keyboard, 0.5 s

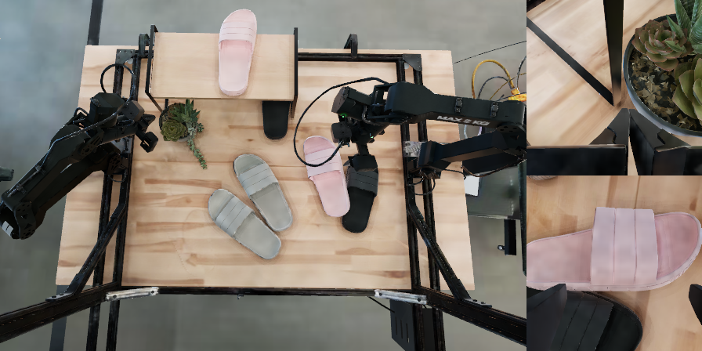R 218 828 222, -26 95 -20, -14 17 98, 79. L -325 910 337, 47 73 50, 69 5 -72, 0. Camera 978, 0 98 18, 100 -1 0

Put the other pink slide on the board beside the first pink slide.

R> a16 f59 s11 i1 L> d23 f18 i2 l1
